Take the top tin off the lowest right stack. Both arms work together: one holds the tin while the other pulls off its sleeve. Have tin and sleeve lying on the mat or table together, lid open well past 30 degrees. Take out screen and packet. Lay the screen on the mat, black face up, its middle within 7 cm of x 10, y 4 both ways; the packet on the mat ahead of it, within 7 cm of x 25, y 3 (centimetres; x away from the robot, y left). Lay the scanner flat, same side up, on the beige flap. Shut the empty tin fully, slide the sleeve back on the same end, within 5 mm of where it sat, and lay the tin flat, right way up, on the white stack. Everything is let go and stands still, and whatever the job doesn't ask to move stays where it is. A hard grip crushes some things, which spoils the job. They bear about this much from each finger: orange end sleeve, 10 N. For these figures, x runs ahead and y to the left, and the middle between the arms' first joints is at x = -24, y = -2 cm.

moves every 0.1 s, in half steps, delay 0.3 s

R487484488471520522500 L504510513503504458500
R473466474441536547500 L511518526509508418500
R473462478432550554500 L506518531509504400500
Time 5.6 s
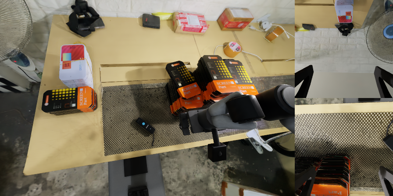C568 R554607264503600498401503487089e619541215 L447536248492563578401500490089e419552152

R471466476433554552500e502474502 L510514532507504400500e532568488
R471474474432558546500e503478494 L513516536501506401500e524560499
R476478481430562541500 L515510538501506403500
R474478486430564541500 L519508539493506402500
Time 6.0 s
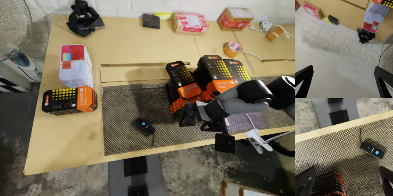C568 R548600259463584461408470525089e619538215 L449541254535551578421562495089e423560149

R478492481426564539500 L519514539485506401500
R476496483427562537500 L521518541478506404500
R475494489429562537500 L523518543474508406500e496516518
R475496493426560539466 L527518544468512407500e490512527
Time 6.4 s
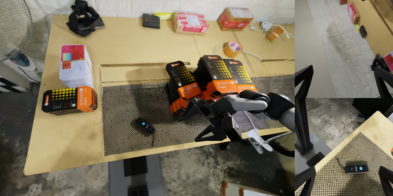C568 R542595257423545454439472574089e620536213 L454543262564518574481598493089e426568149

R475500491424560541467 L529512544467512411500
R469500492426560543460 L534512545461516414500
R471504494426558541477 L542520546454520417500
R470508498424556542489 L546518548450522421500
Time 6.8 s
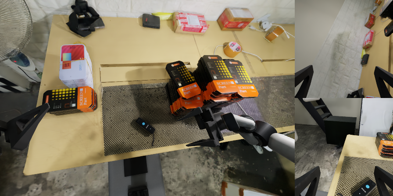C568 R538594256403507477477501597066e620537209 L457548270571490570539588473089e425570152

R470510498424556542500 L548518549448524423500
R470516500424556542500 L552520549445526426490
R468518500424554544500 L556522550443526430490
R469524504422554544500 L560520550442528432460e498502560
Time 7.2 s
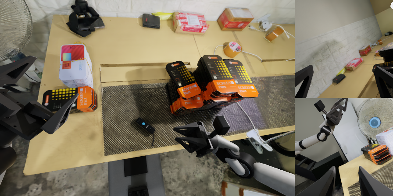C568 R531595256407475528511555583032e620543204 L466555280567470568575526439089e419568162

R467530502420554542500 L562518548440530432462e510516560
R468540500420552538500 L568524551440534434467
R467546502421550536500 L576524552440534434488
R480528499453530520500 L588534554435536439500
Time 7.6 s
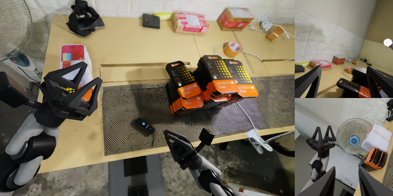C568 R525600257434480572511593536032e617554197 L479563290563468571557458430045e419569173

R490504499485510508500e491510509 L593540557432536447500
R504502501e501488522 L601550558432534461500
R506500503 L609556559431534471500
R504500503 L610558555439530490500
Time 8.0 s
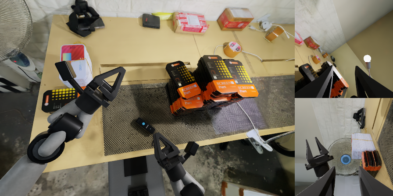C568 R520605257453499588500600501032e613565192 L494572298567473569517415450032e425574185

R502504498 L608556550449528505500
L596548539463522521500
Re500490516 L582542533476518531500e558480580
Re499490520 L573538528483518536500e555470576
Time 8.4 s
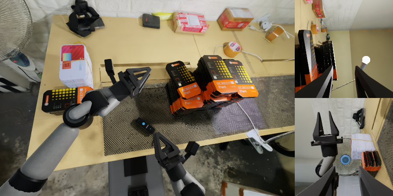C568 R520605257453499588500600502032e613563195 L518590309580499560498400500032e437576206

R499496504 L571544527485516538500
R501494504 L544520516493510523500
L519494509501504508500
L500496502
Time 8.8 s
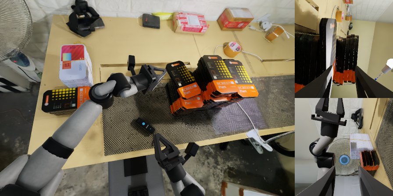C568 R520605257453499588500600501032e613562196 L532602314583528548523404516032e447572220

hold
hold
hold
hold
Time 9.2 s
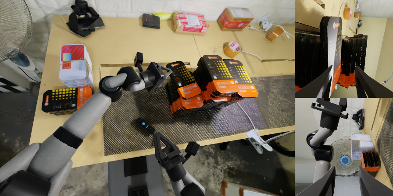C568 R520605257453499589500600501032e613562196 L535601316583530547526405516032e451570224

hold
hold
hold
L503522506508500485500
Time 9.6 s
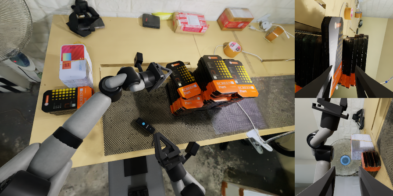C568 R520605257454499589500600501032e613562196 L534602315583531547527405516032e451570224

L506546513516500472500
L508560515514498468500
L512550516514498472500
L524516519511498479500
L531494522506500487500
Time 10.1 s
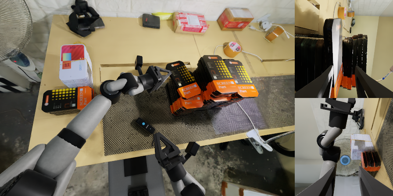C568 R520605257453499589500600501032e613562196 L535610317586517548515401508032e455572225

L533486523503500492500
L533484524503500494500
L531488522
L530488520
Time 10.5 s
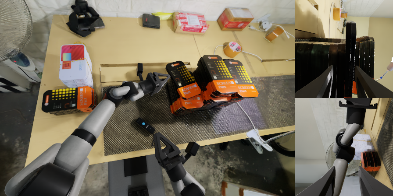C568 R520605257453499589500600501032e613562196 L540615320587508549507400504032e462572228

L520486515
L509486509
L499490506501498496468
L497492504501498496468
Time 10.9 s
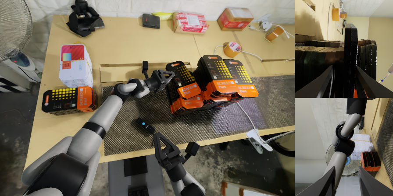C568 R520605257453499589500600501032e613562196 L545614323587507549507400503032e468569232

L499494504500498498482
L498500502500498500487
L498500502500498500487
L498500500500500500487
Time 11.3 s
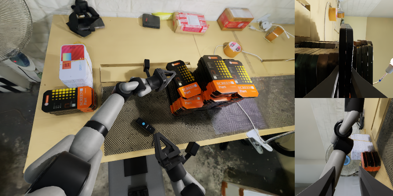C568 R520605257453499589500600501032e613562196 L545613323587506549505400503014e468569232

hold
hold
hold
hold
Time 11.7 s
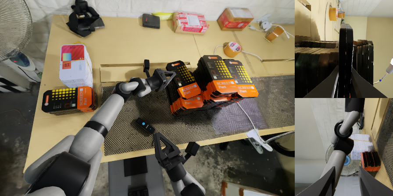C568 R520605257453499589500600501032e613562196 L545613323587506549505400503014e468569232

L494482497
L489464494
L463466473502500498490
L443476454503498496490
L414500434
L397518426498496500490
L395514424498496498490e415526406
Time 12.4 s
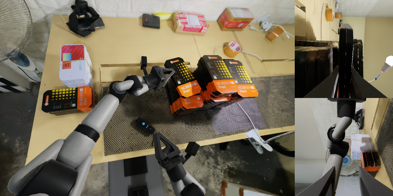C568 R520605257453499589500600501032e613562196 L539604320587503550504400501014e457573225

L399506424501496496490e424518405
L405502425501496494490
L409502426
L421496441501498494490
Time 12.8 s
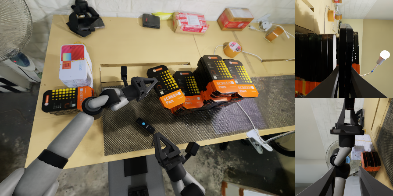C568 R520605257453499589500600501032e613562196 L517607306585504553503400501014e440577209

L436496453
L458494464503498494490
L467492472
L486492484
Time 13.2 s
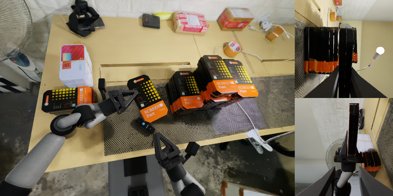C568 R520605257453499589500600501032e613562196 L500608294584503555503400502014e429575196

L499490496
L506486501
L506486501
L506486501
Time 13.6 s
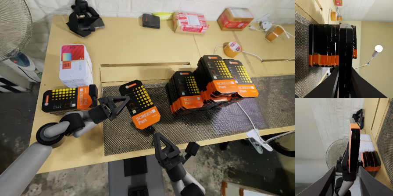C568 R520605257453499589500600501032e613562196 L496609290583503555503400502014e425572191

L504492501
L502494500
L502496500
hold
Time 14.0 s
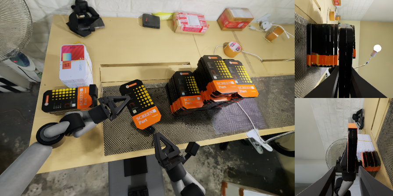C568 R520605257453499589500600501032e613562196 L496608290584502555501400501014e425572191

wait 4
R490506515
R480512532500502500500
R477510539
R479500538
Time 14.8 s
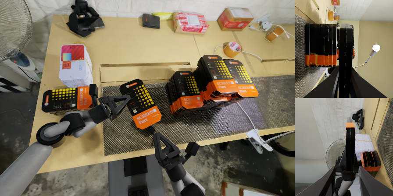C568 R520606257453499589500600501032e613563197 L497607290584501555500400501014e425572191

R484500532
R484500530
R489500519
R495500509
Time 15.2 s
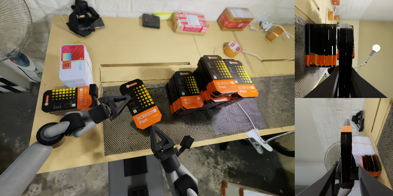C568 R517607264455499589500600501032e609567199 L497607290584501555500400501014e425572191

R498502502498500500495
R500502502498500500495
R500500502500500500495e499496508
R500500502500500500495e499496508
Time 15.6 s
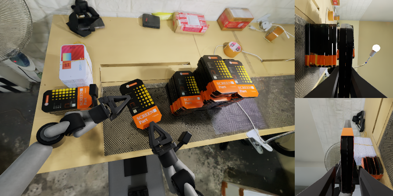C568 R515607266455499589500600501031e608568200 L497607290584501555500400501014e425572191

R498498500502500500495
R498496498502500502495
R500498498
hold
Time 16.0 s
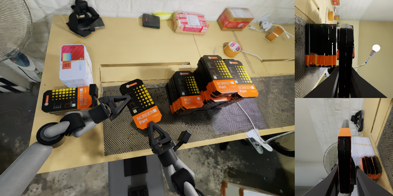C568 R515607267455500589500600500022e608568201 L497607290584501555500400501014e425572191

hold
hold
hold
hold
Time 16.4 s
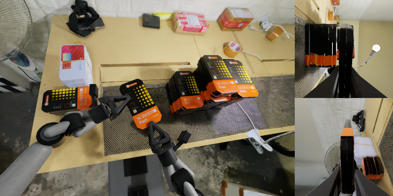C568 R515607267455499589499600501020e608568201 L497607290584501555500400501014e425572191

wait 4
R500500500500500500495
R500500500500500500495
R500500500500500500495
hold
hold
R500500500500500500508
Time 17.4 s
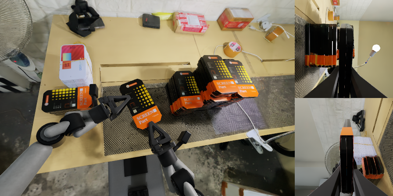C568 R515607267455499589499600501017e608568201 L497607290584501555500400501014e425572191

hold
hold
hold
R506500489
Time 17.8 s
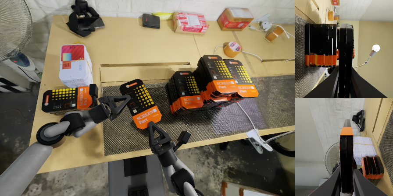C568 R515607267455499589499600501017e608568200 L497607290584501555500400501014e425572191

R511500477
R522500456
R530502441
R535504434
R537506432 L497500504
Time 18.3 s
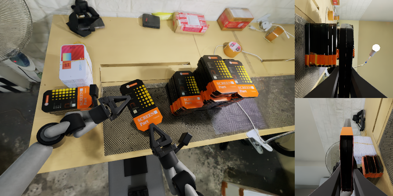C568 R517607263455498589499600502017e610566199 L497607289584501555500400501014e425573191

R550530442500504498500 L497500504
R558550455504508499500
R569568467504512499500 L460506469498508500490
R571580465504512501500 L421512437498514500490
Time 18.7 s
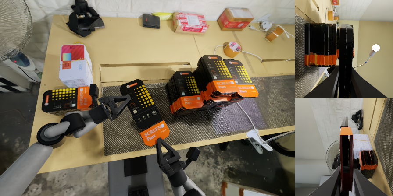C568 R524609250455498589499600502017e614562194 L497607290584500555500400501014e424572191

R567578466504510501500 L396524420497516504490
R563576468504510501500 L400528414497518504490
R546562474504506503500 L403528413496518503490
R533554480502506502500 L400524416496518503490e476466469
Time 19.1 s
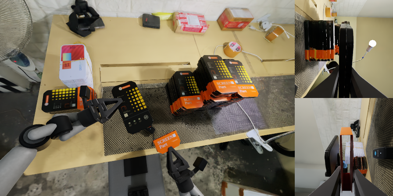C568 R537622245462494592500600506017e614562189 L487605284586498550499400499014e420567188

R520544488e489524464 L402528419496518501490e483476474
R513542492e489526460 L408534419496516499490
R501526490 L417548423494514501490
R495512489 L418554433496512501490
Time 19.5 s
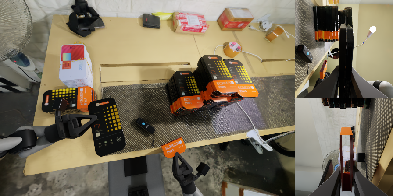C568 R548635240467492594500600508017e613566184 L464609267593499538500400498014e414559183

R494498501 L429560444498510500490
R494496503 L437562454498508500490
R494498503e500502482 L463550471
R496498503e499502480 L480540481498504498490
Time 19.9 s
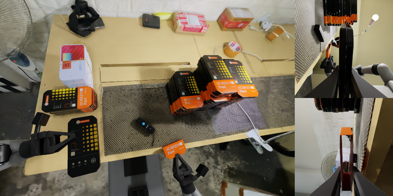C568 R549639238468493594500600507017e612569180 L450618254595500530500400500014e413558182

L495528489
R495498495 L503522496
L504514497
R497498504 L505508495
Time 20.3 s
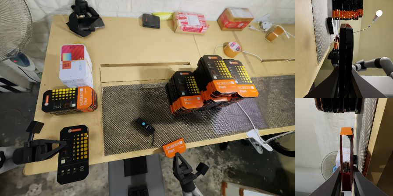C568 R549639239467492594500600508017e612569179 L442628249596501527501400501014e416562185

L503504494
L501504494
L501504492
L503504494
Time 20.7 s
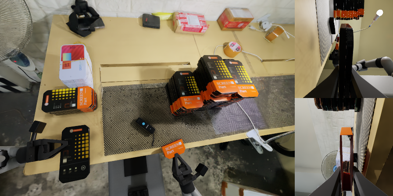C568 R548639239467493594499600507017e612569178 L442629249596500527500400500014e417564186

L501502496
hold
hold
hold
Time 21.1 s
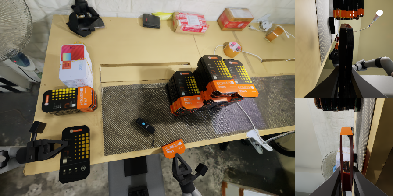C568 R548639239467493594500600508017e611570178 L442630249596500527500400501014e416563185

R502512498500498500500 L504514497498500518490
R503522496 L507530493495500536490
R503524496 L503536490492500543490
R502518498 L497534490493500541490
R502512500 L497528494497500526490
R502510500 L496522497498500512490
R502506498 L496514501499498506514
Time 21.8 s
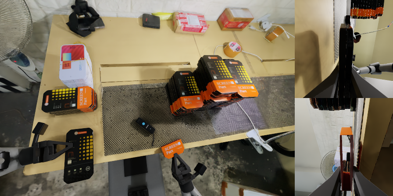C568 R548642239466493594499600507017e610571177 L444636247593526525525403505014e415560181

L497506504499498504513
R504502501 L496502503500498502511
L496502503
L496502503
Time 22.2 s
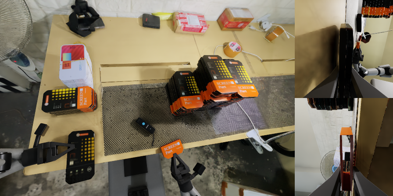C568 R548643239467493594499600507017e610572177 L444639246592530525529404506024e414560180

L496502503
L496502503
R500500500502498500520 L500502502496504514506
R500500500500498500520 L502504500493508523506
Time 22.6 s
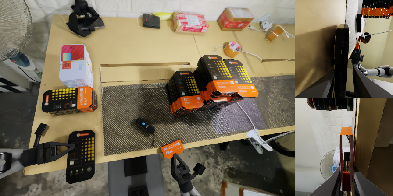C568 R548644238466493594499600507017e610572177 L444639246592530525529405506025e414559180

R500500502500500500513e500502488 L502500498493510525508
Re500502488 L498502500492510527506
R497502496 L498502500490510527508
R493502491 L502500500490510527506
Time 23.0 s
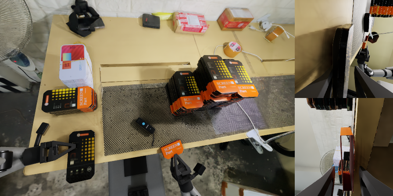C568 R549644239466493594499600508034e610572177 L444640246589540522539408508031e413558180

L502498500496506516500
L503498496
L501502494
L501502494e503508494
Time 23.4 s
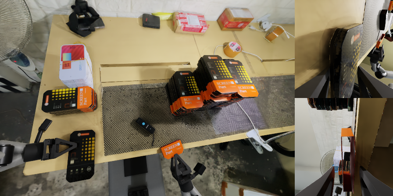C568 R549644238466493594499600508035e610572176 L444641247581557514556418509039e412555181

L503502494
L505502495
L504500497
hold
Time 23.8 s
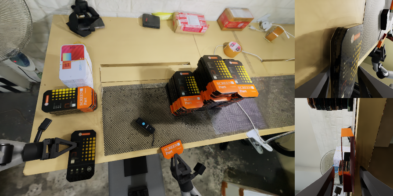C568 R549644238466493594499600507035e610572176 L443640247580558514557418510039e412555181

hold
hold
hold
hold
hold
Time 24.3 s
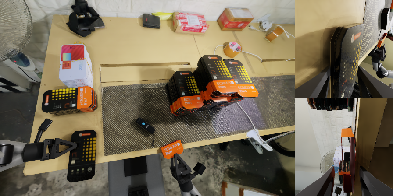C568 R549644239466493594499600507035e610572176 L444641246581558513557418510039e412555180

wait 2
R507502481 L490500501
R513504463 L480500499
R516492456 L472500498
R517480460 L468500498
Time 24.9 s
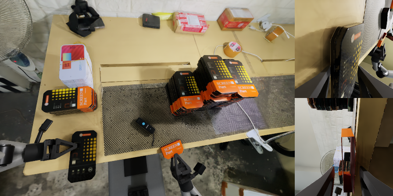C568 R549644238466493594499600507035e610571175 L444641246581557513556418509039e412555180

R511444479502500498500 L468496500
R506418489 L464496497
R471404502526482487500 L469500490499498504487
R442410511548466472500 L476502485499498504487
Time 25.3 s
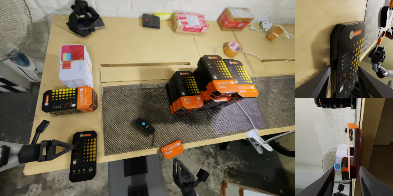C568 R550639231465492593499600508035e613568176 L441640245582556513555417509039e412555180

R415420517565456462500 L483506478500500502479
R406428524576454459500e485524536 L490512470500500500487
R404446524580458456500e478532542 L494512471500500500481
R404456528583460454500 L494510471500498502488
